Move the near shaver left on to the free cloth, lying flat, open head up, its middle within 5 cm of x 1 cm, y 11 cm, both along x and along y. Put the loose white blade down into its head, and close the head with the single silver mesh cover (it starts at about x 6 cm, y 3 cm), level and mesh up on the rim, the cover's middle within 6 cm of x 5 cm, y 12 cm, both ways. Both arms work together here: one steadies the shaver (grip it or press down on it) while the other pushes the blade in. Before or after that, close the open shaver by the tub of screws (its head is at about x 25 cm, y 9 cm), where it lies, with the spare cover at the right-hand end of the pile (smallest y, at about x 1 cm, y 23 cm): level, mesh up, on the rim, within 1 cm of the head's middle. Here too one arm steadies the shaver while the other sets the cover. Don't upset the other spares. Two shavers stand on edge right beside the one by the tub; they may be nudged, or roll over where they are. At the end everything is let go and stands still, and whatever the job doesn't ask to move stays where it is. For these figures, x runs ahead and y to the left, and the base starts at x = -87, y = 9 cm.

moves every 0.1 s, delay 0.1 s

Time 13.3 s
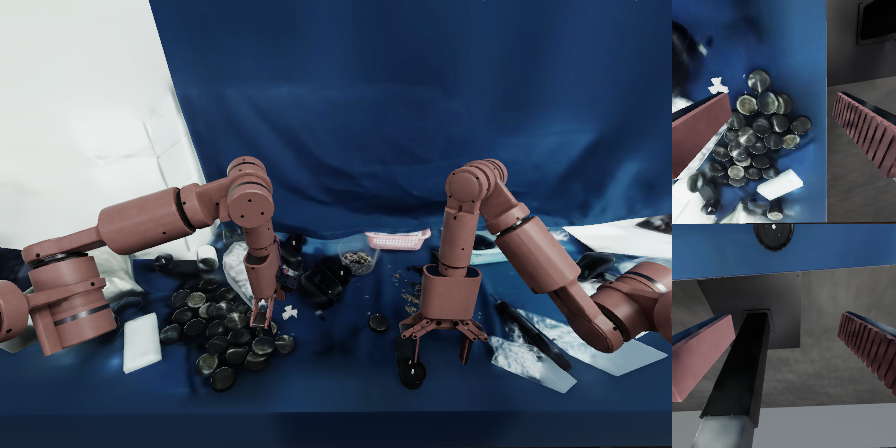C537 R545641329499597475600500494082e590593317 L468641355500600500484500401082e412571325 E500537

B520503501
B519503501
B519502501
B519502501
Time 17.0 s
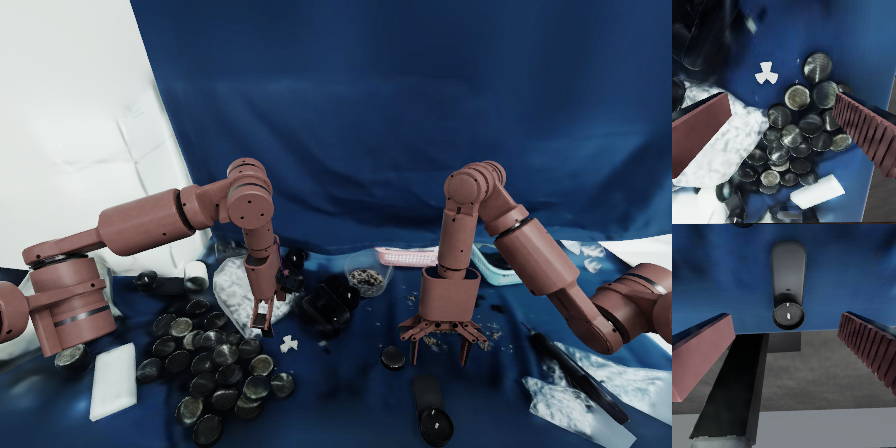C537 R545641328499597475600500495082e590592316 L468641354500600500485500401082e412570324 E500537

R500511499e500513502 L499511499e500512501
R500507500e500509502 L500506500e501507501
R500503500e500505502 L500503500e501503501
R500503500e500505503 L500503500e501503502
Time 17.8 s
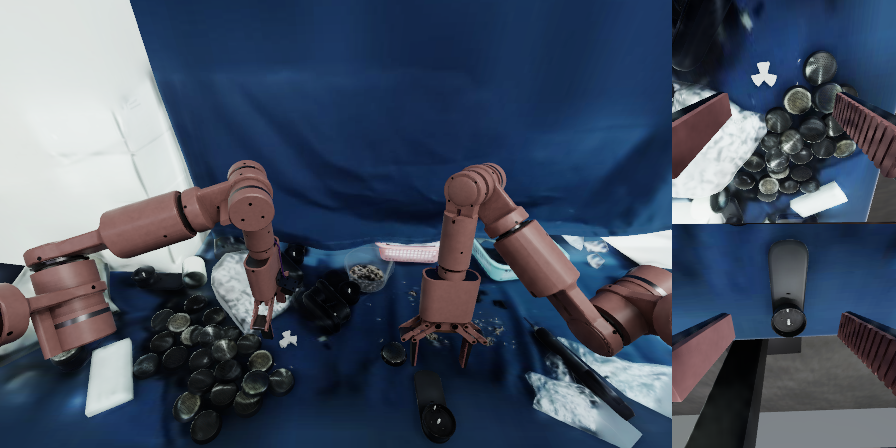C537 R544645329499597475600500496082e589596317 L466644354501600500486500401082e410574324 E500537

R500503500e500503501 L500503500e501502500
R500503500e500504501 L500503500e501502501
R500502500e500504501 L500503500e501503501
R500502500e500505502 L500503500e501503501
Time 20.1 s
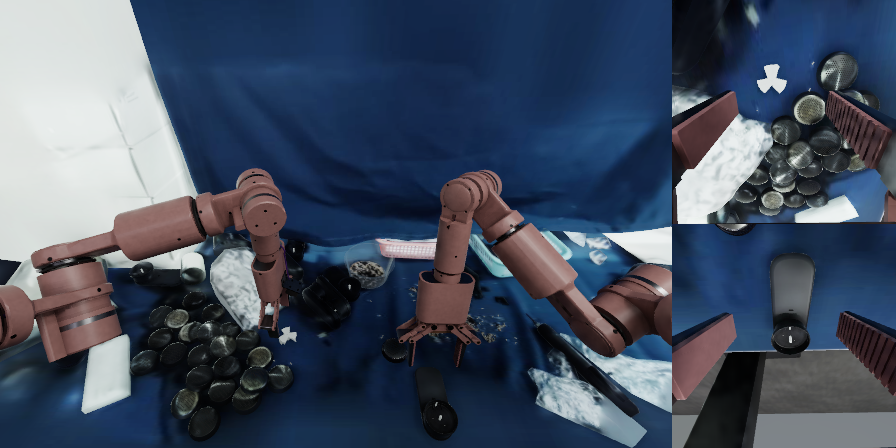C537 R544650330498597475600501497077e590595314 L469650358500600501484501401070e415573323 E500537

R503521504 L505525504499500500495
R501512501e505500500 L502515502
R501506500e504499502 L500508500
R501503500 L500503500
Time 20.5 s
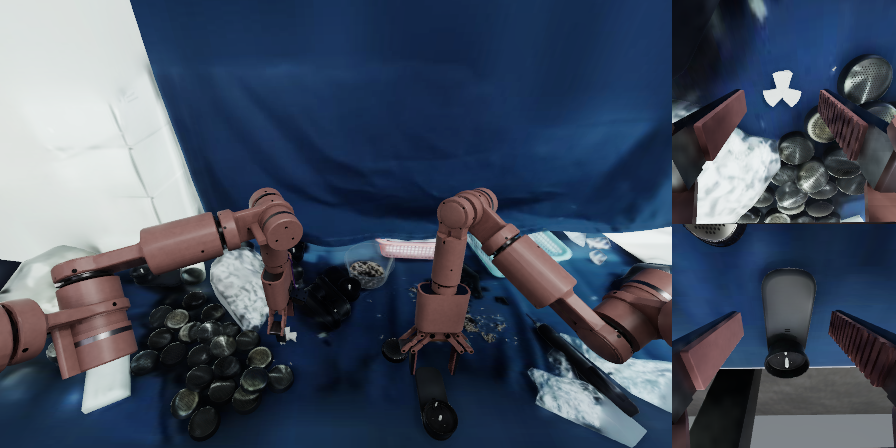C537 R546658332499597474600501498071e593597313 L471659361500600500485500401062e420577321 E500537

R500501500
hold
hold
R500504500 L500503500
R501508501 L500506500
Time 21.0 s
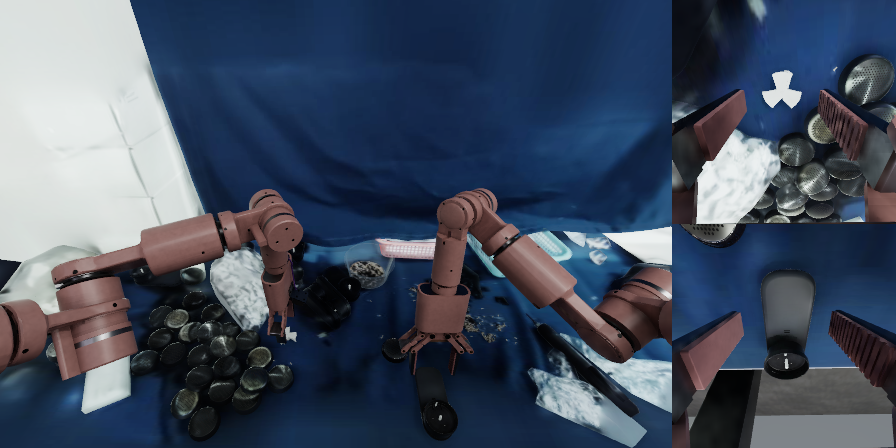C537 R546658332499597475600501497071e593597313 L471660361500600500485500401062e420577320 E500537

R501514500 L500510500
R501519500 L501512499
R501518499 L501512499
R501514499 L500511500500501500500
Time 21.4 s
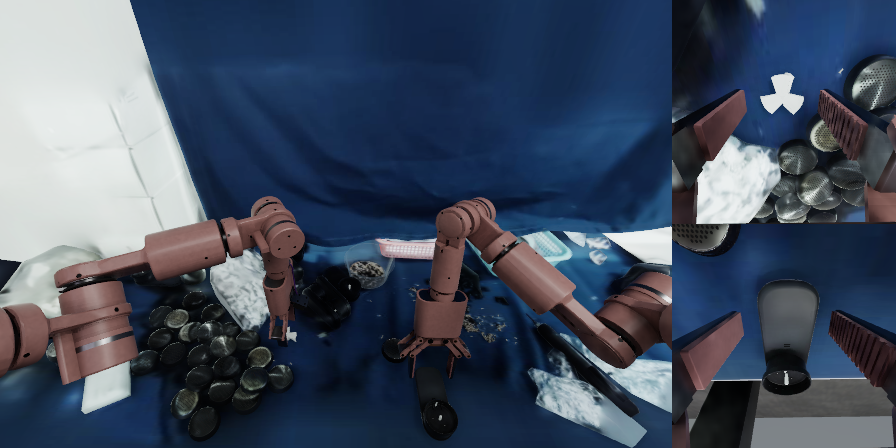C537 R546664333499597475600501497071e593599312 L471664361500600500485500401062e421578320 E500537

R501509500 L500507500
R500506500 L500504500
R500503500500500500494 L500502500500500500494
R500501500500500500494 L500501500500500500494
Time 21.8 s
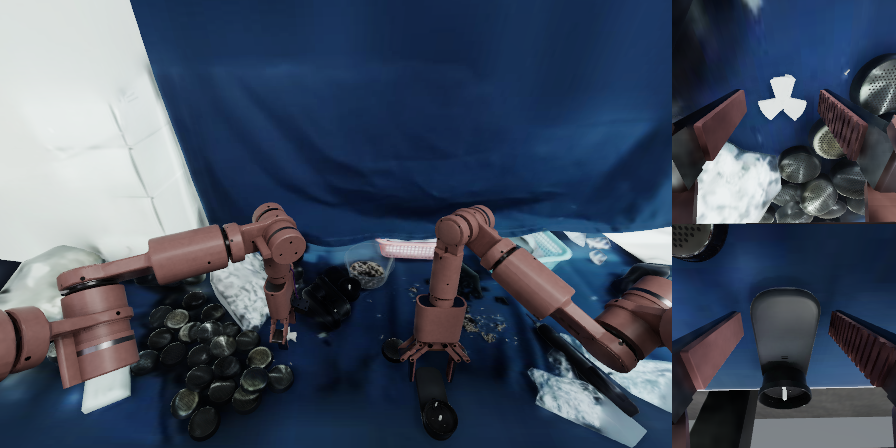C537 R547667333499597475600500497070e594600311 L471666361500600500484500401062e421579319 E500537

R500500500500500500488 L500501500500500500488
R500500500499500500488 L500501500500500500488
R500501500500500500488 L500500500500500500488
R500501500500500500488 L500500500500500500488
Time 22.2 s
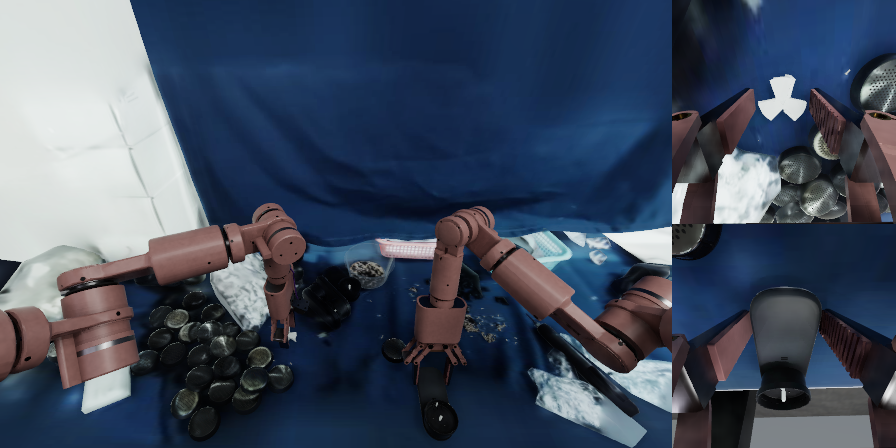C537 R547667333499597475600500497056e594600311 L471666361500600500484500401045e421579319 E500537

R500500499500500500488 L500501500500500500488
R500500500500500500494 L500501500500500500488
R500501500500500500494 L500500500500500500491
R500501500500500500494 L500500500500500500494
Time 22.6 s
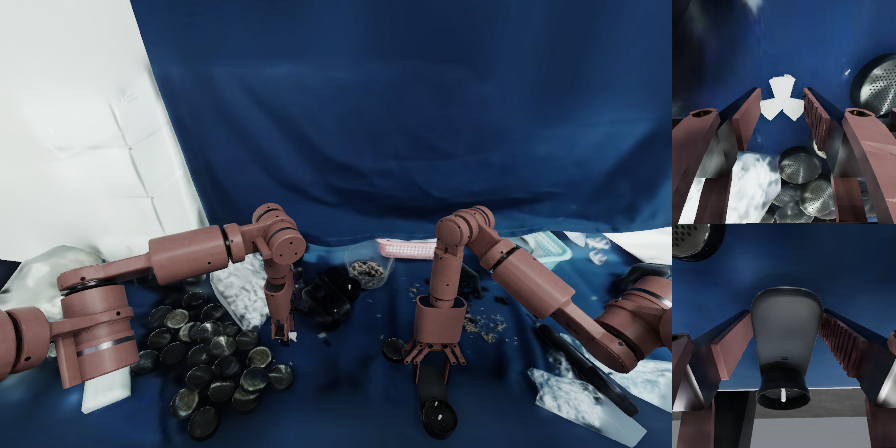C537 R547667333499597475600500497056e594600311 L471666361500600500484500401037e421579319 E500537

R500500500500500500504 L500501500500500500494
L500500500500500500504
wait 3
R500497500 L500494500
R500493500 L500488500
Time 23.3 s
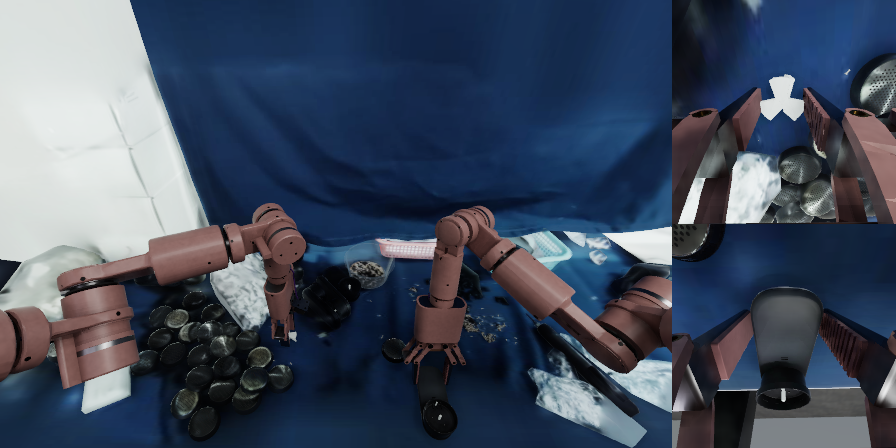C537 R547667333499597475600500497056e594600311 L471666360500600500484500401037e421579319 E500537

R500488500 L500477500
R500485500 L500468500
R500488501 L501473501
R500491501 L501482501
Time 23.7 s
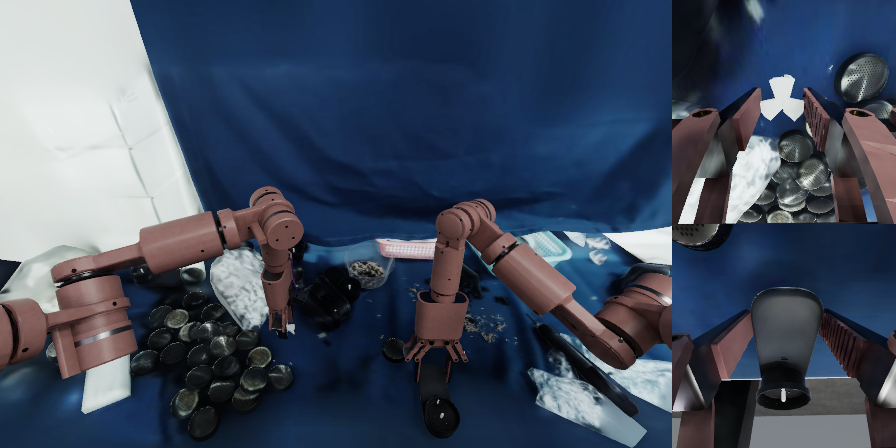C537 R547663332499597474600500497056e593599312 L471657360499600500483500401037e420576321 E500537

R500496500 L500492501
L500498501
hold
hold
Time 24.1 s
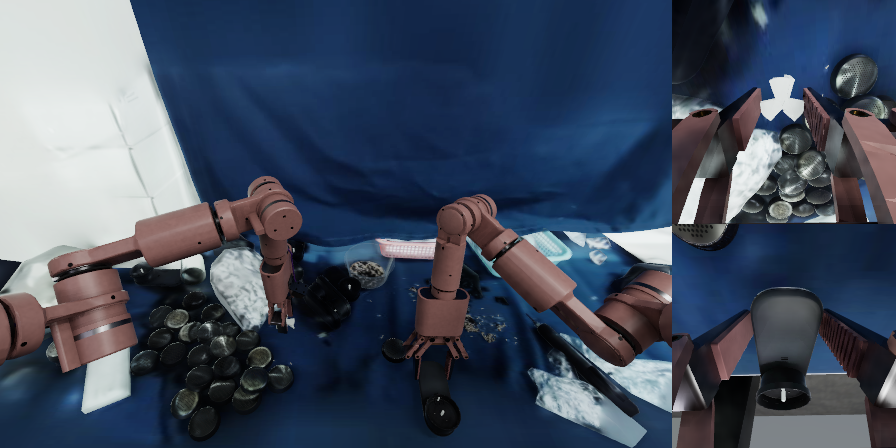C537 R546661332499597474600500497056e593598312 L471653360499600500483500401037e420574321 E500537

hold
R496500500500505500500 L500499500
R493500500500511500500 L500497500
R486500500500523500500 L500493500
R480500499500533500500 L501489500
R477500498500535501500 L503490496500498500500
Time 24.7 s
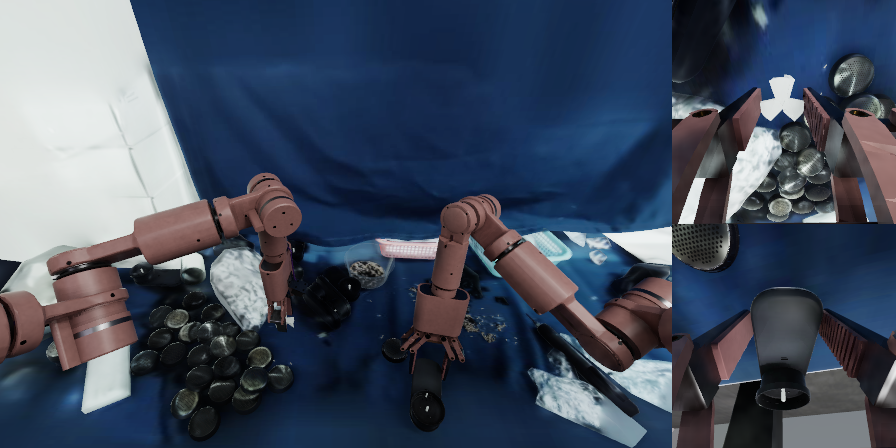C537 R543660333493597476595499470056e593600311 L471651360499600500483500401037e420574322 E500537

R477500499500536501500 L505493492500496500500
R477500499499536500500 L509497487500495500500
R477500499499535500500 L512500483500493500500e508513492
R477500499500535501500 L513501481500493499500e509515491
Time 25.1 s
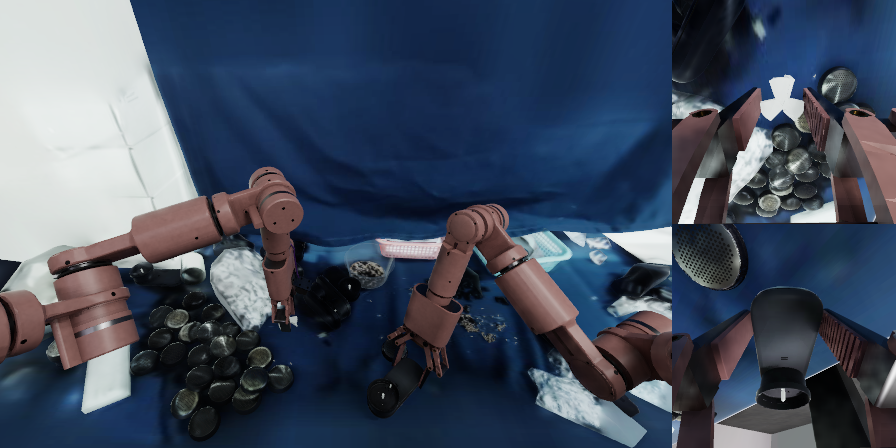C537 R534660333482597483565499424056e588607304 L474648357499600500490500400037e421574321 E500537

R477501498500535501500 L515501480499493499500
R476502498500536500500 L514501480500492500500
R475501498500538500500 L514501479500492500500
R476501498500537501500 L514502479500493500500
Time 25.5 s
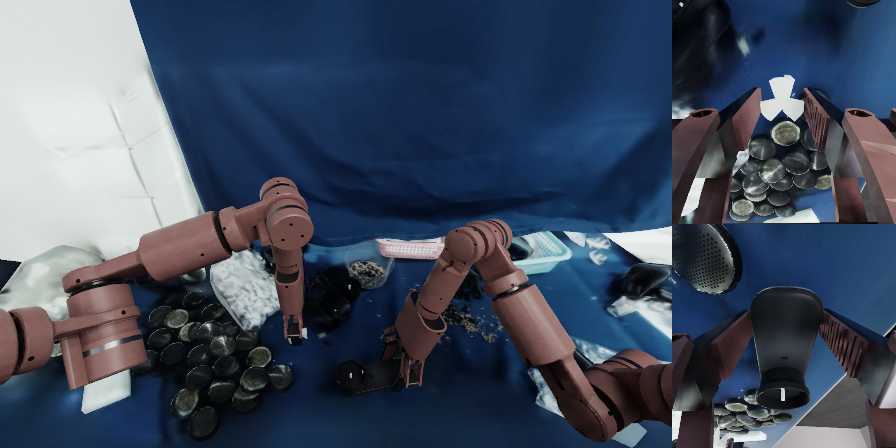C537 R523661333476597498507500400056e580613293 L480648347500600500504500400037e425579318 E500537

R477501498500536501500 L513501480500492500500
R481505498500529500500 L511502484500493500500
R484508498500522500500 L509503487500495500500
R491512498500512500500 L505505492
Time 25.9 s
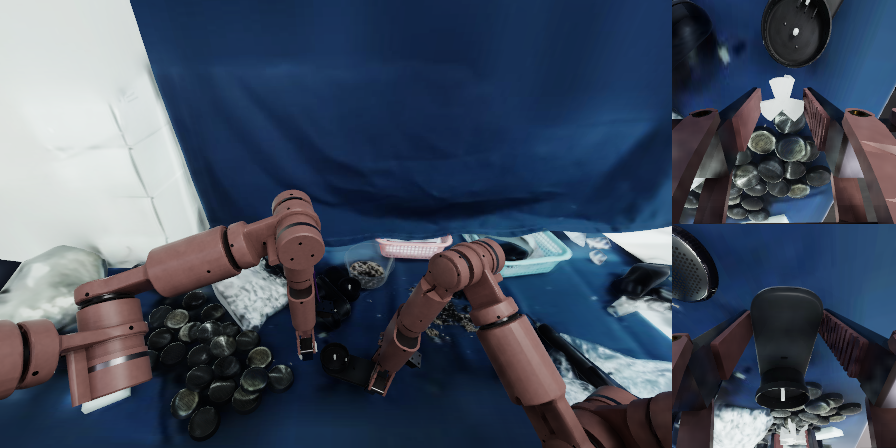C537 R516662333477597509466501406056e572615284 L485649341500600500513500401037e428581315 E500537

R496515498500503500500 L502507496
R499513499 L501507499
R500509499 L500507500
R500505499 L499505500
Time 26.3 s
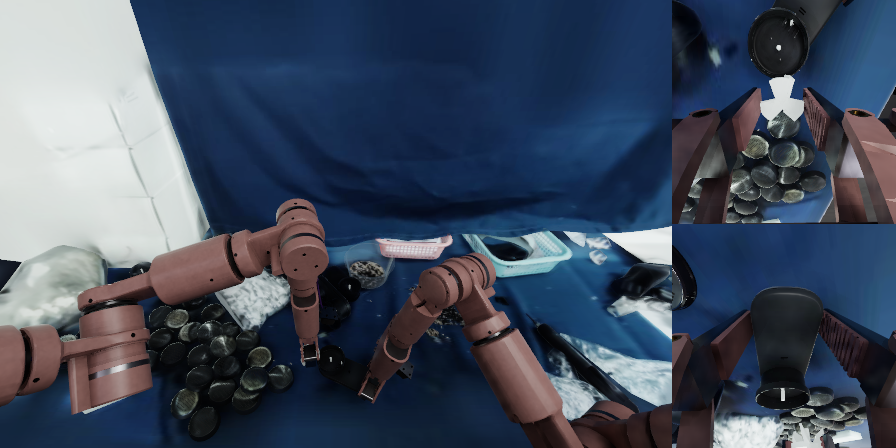C537 R514667333477597511460501409056e570616280 L486651340500600500514500401037e429583314 E500537

R500503500 L500504499
R500502500 L500502500
hold
hold
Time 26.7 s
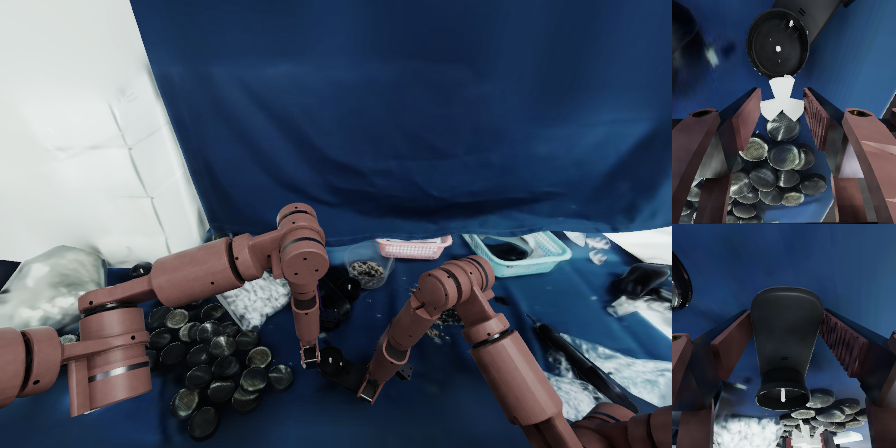C537 R514668333477597511459501409056e570616280 L486652339500600500515500401037e429583314 E500537

hold
L505501501
L510501502
L519502504
L526503506
L520505504
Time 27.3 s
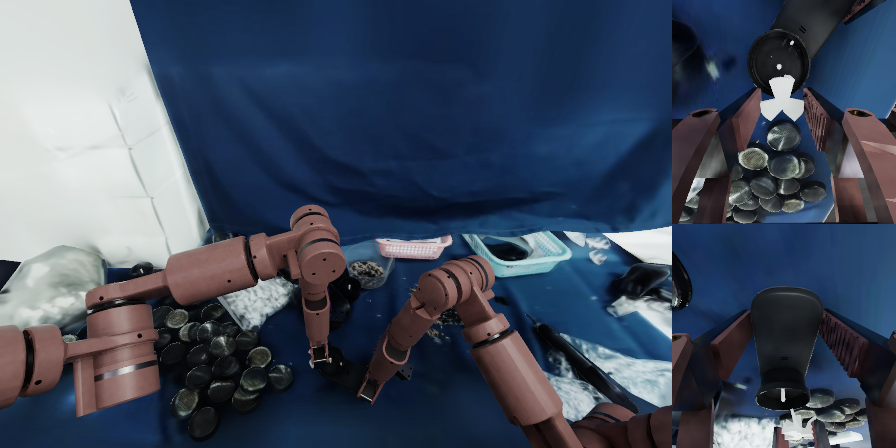C537 R514668333477597511459501409056e570616280 L493654341499600500515500401037e435579312 E500537

L513507502
L506508501
L501507500
L500505500
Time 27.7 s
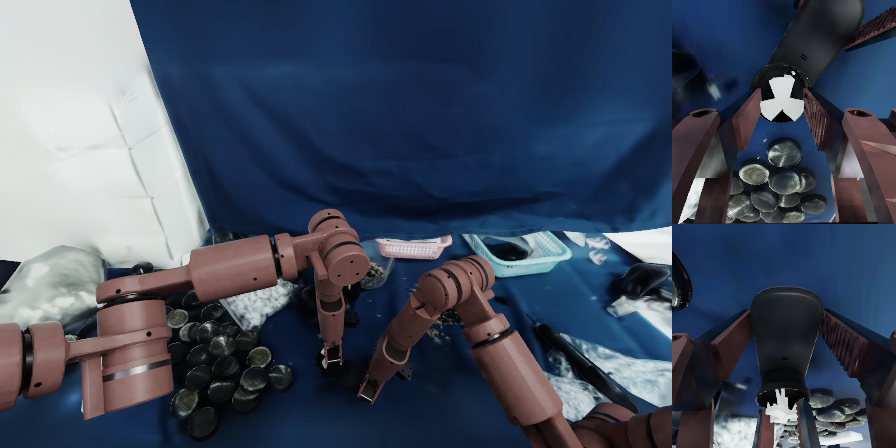C537 R514668333477597511459501409056e570616280 L496657342500600500515500401037e440574310 E500537

L500503500
L500502500500500500515
L500501500500500500515
L500500500500500500512
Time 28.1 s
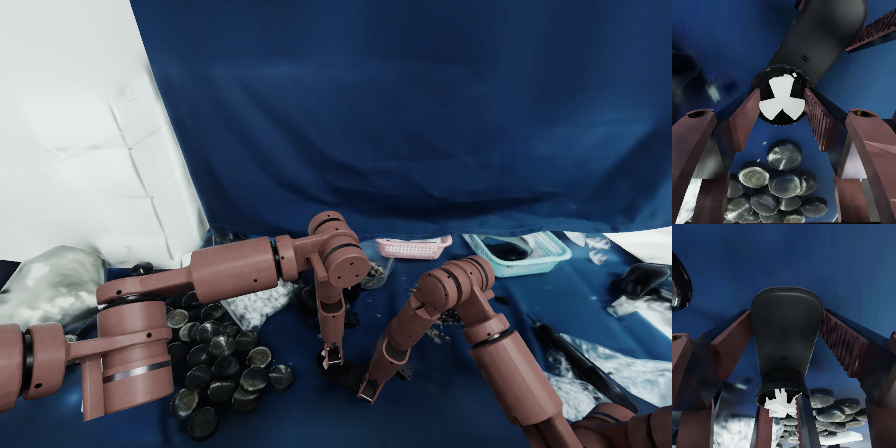C537 R514668333477597511459501409056e570616280 L496658342500600500515500401044e440575309 E500537

hold
hold
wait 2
L500497500
L500494500
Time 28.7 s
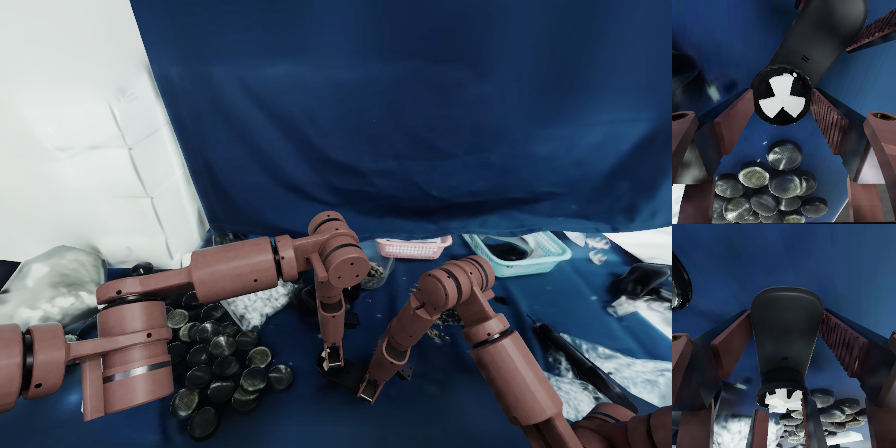C537 R514668333477597511459501409056e570616280 L496657342500600500515500401050e440575309 E500537

L500492500
L500492501
L500495501
hold
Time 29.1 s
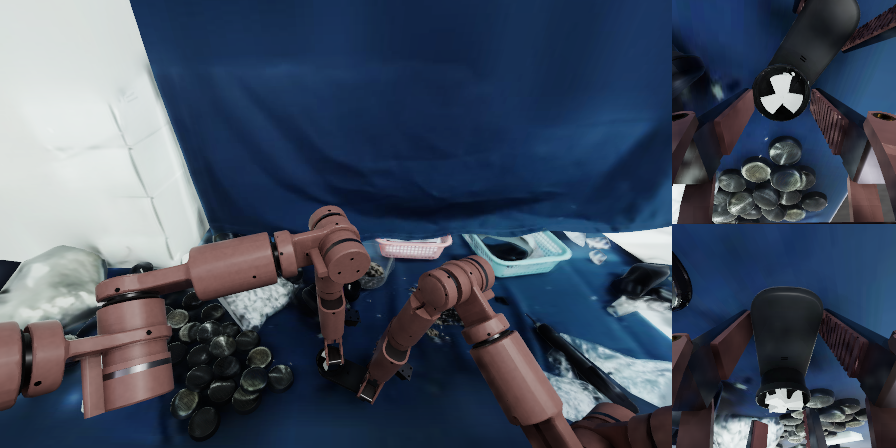C537 R514668333477597511459501409056e570616280 L496655342500600500514500401050e440574310 E500537

hold
hold
L500501500500499500496
hold
L499501500500500500494
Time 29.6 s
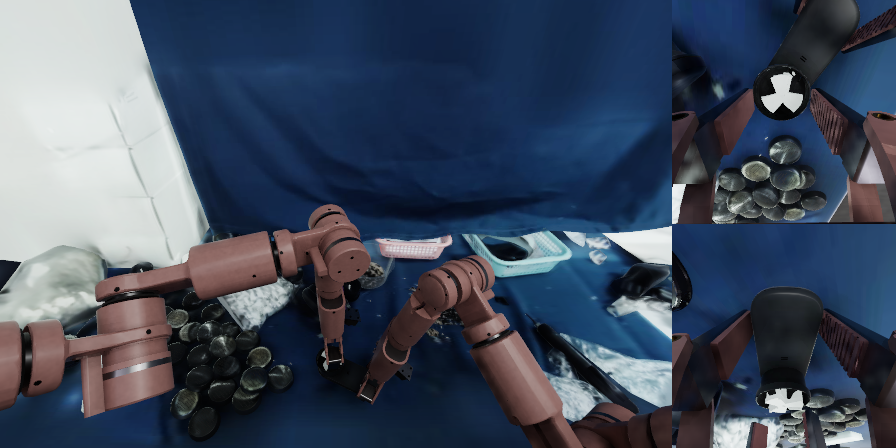C537 R514668333477597511459501409056e570616280 L496655342500600500515500401049e440574310 E500537

L499501500500500500488
L499501500500500500488
L499501500500500500488
L499503500500500500488
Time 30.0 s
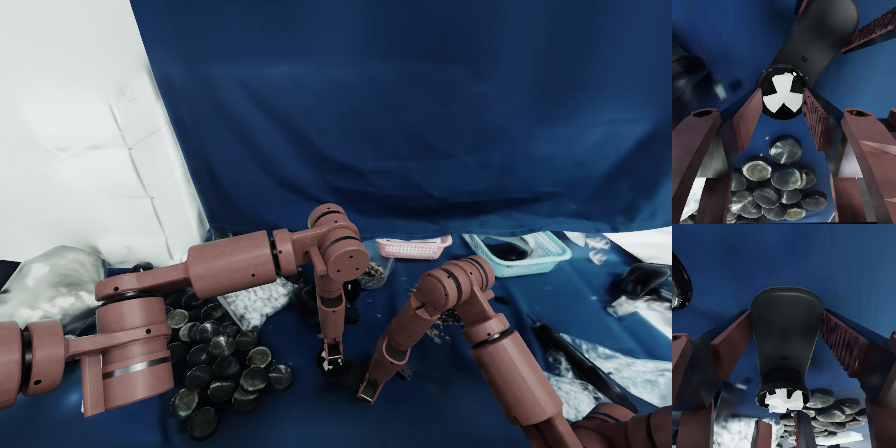C537 R514668333477597511459501409056e570616280 L496654342500600501514501401035e440574310 E500537

L499504500500500500488
L499505500500500500488
L499505500500500500488
L499504500500500500489
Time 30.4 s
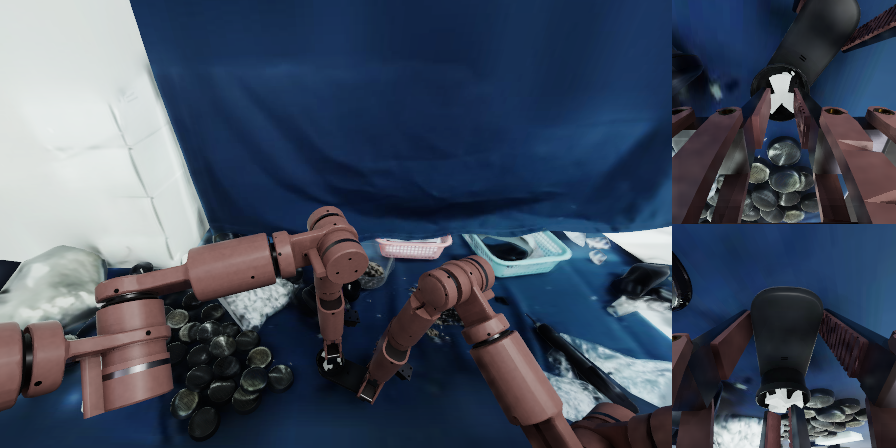C537 R514668333477597511459501409056e570616280 L496656341500600500515500401018e440575310 E500537

L500503500500500500491
L499502500500500500493
L499501500500500500495
Le500496502
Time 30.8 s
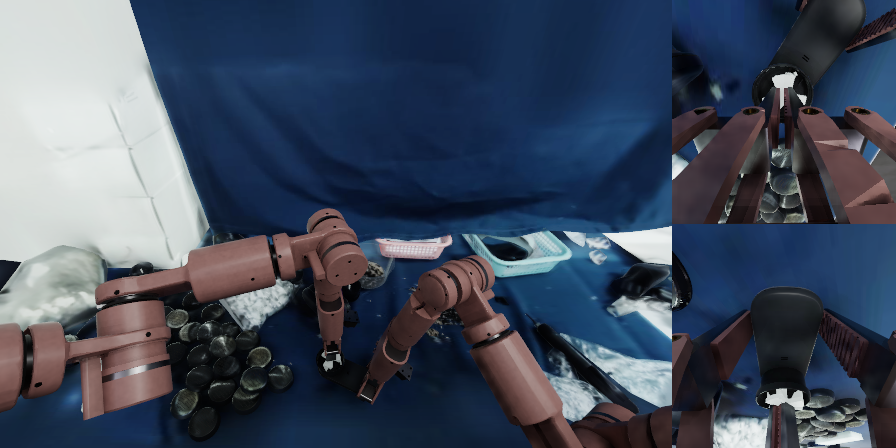C537 R514668333477597511459501409056e570616280 L496656342500600500515500401002e440575310 E500537

hold
hold
hold
hold
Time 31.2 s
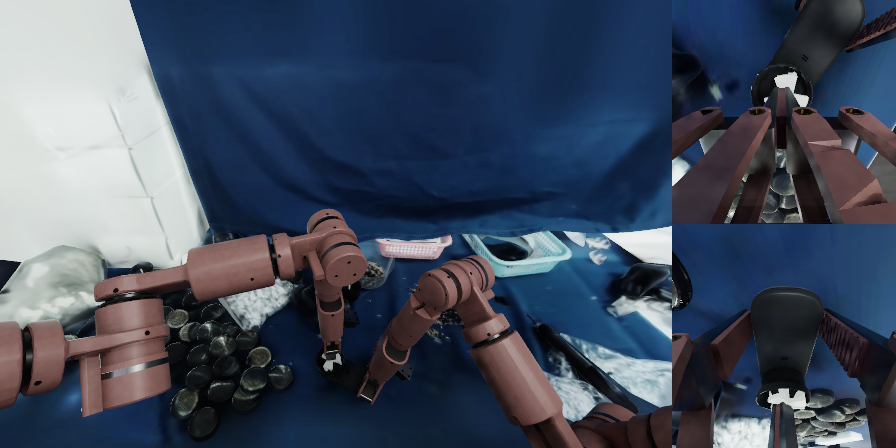C537 R514668333477597511459501409056e570616280 L496657342500600500515500401000e439575310 E500537

hold
hold
hold
hold
L500501500
hold
L500501500
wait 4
R501501500500500500517
R501501500500500500517
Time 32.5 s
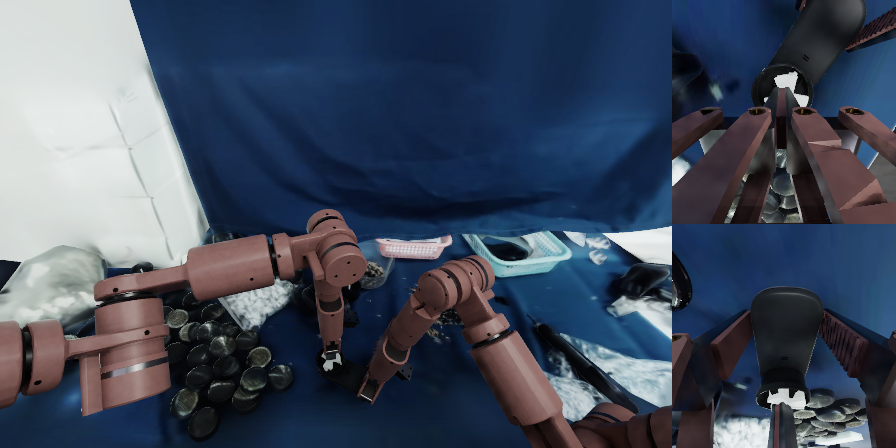C537 R514668333477597511459501409057e570616280 L496657342500600500515500401000e439574311 E500537

R500500500500500500513
hold
hold
hold
